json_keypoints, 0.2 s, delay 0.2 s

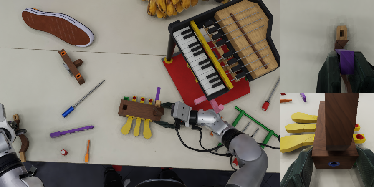R 309 -24 27, 19 92 -33, 98 -20 1, 50. L 278 449 36, 49 14 -86, 27 -96 -1, 10. Camera 87 38 933, 31 0 -95, -2 -100 0
{"right": {"points": [286.1, -135.2, 66.9, 275.2, -17.2, 27.0, 343.7, -31.3, 27.9]}, "left": {"points": [219.0, 432.1, 139.1, 282.1, 435.0, 36.0, 273.9, 463.9, 36.2]}}

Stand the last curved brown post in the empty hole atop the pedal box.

{"right": {"points": [286.3, -135.3, 67.1, 293.5, -21.2, 27.2, 325.5, -27.7, 27.6]}, "left": {"points": [218.5, 432.2, 137.5, 279.6, 438.9, 33.9, 274.2, 458.1, 33.9]}}
